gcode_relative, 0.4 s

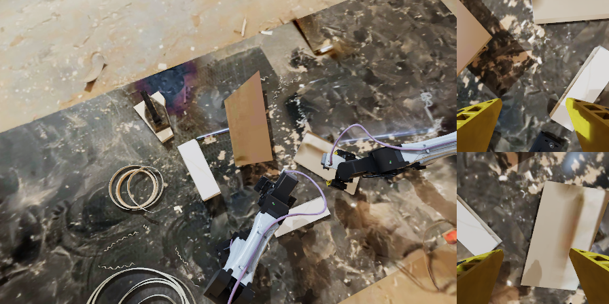R 103 -58 107, 21 22 -95, 74 -67 1, 94. L 127 191 122, 19 -33 -93, -86 -50 0, 94. Camera 114 395 1023, 25 -11 -96, -42 -91 0

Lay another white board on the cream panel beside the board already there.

T1 G91 G1 X-61.0 Y96.6 Z-7.0 A0.1 B-0.3 C20.9 S94.4
T2 G91 G1 X90.5 Y71.4 Z12.4 A-0.2 B0.0 C25.7 S94.4
